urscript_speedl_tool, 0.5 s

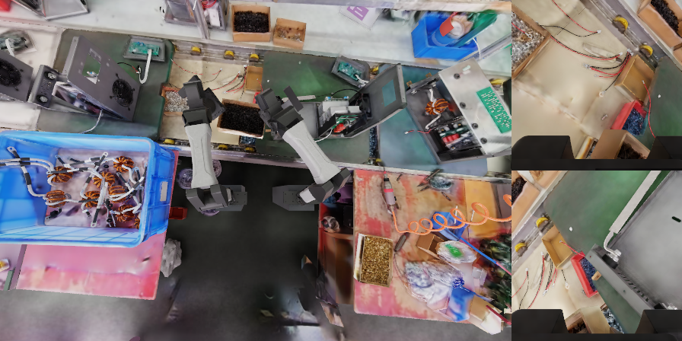R 66 680 333, 9 76 64, 66 44 -61, 21. L -123 681 352, 11 73 67, 78 -48 39, 23. Camera 898, 4 99 12, 100 -4 0

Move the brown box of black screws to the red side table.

speedl(in_tool([0.193, 0.209, -0.067, -0.09, 0.08, 0.03]), a=5) # right
rq_move(255) # right
speedl(in_tool([-0.222, 0.171, -0.061, -0.11, -0.09, 0.05]), a=5) # left
rq_move(255) # left
